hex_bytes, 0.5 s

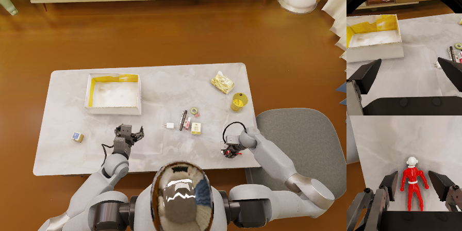R 304 1387 338, -19 98 1, 5 0 100, 56. L -210 1157 420, 9 56 82, 99 0 -12, 98. Camera 1398, 0 93 38, 100 0 0

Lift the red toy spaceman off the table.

80B8137EF7F58037F8700800800800800800800000
